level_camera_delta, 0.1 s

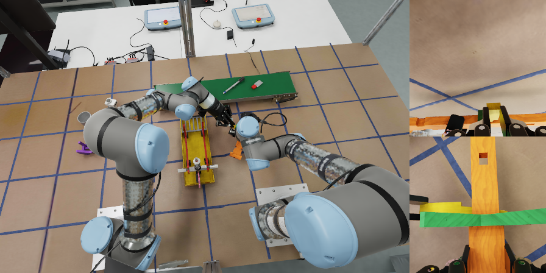R 169 952 425, 11 96 26, 91 0 -41, 38. L 120 942 504, 65 70 -29, 40 0 92, 15. Camera 1019, -2 91 42, 100 2 0

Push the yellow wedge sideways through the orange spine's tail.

R500500500500500500462 L503499498500500500485
